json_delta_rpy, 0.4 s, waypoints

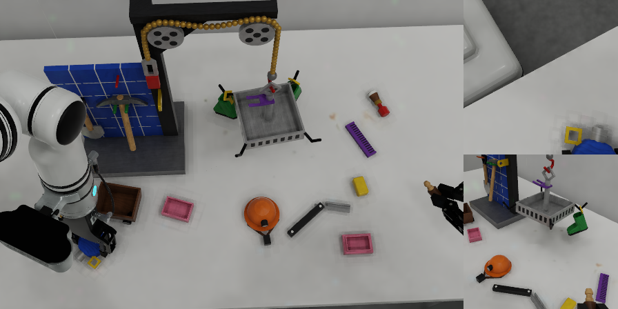R 306 -239 141, 55 59 -59, 73 -68 0, 11. L 304 254 17, -16 8 -98, 46 89 -1, 42. Camera 102 53 794, 39 -2 -92, -6 -100 0

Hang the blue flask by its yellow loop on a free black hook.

{"right": {"position": {"x": -10.0, "y": 44.7, "z": -6.5}, "rotation": {"roll": 11.9, "pitch": 6.4, "yaw": -4.5}, "grip": 0.00}, "left": {"position": {"x": -0.5, "y": -3.5, "z": 30.6}, "rotation": {"roll": 0.2, "pitch": 0.0, "yaw": 0.0}, "grip": 0.48}}
